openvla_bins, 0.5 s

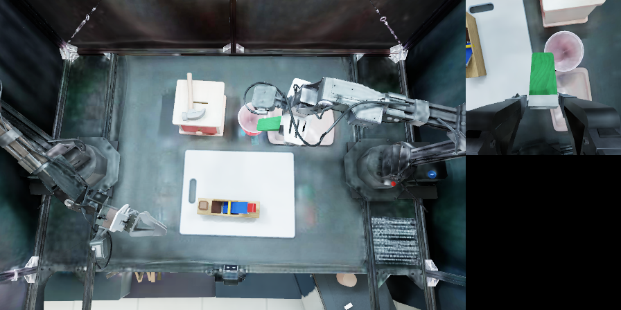R 131 -81 762, -20 16 97, 20 -96 20, 34. L -172 186 725, 89 43 11, 18 -11 -98, 36. Camera 974, -1 -23 -97

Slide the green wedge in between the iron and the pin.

112 169 112 124 146 120 0 128 128 128 128 128 128 152
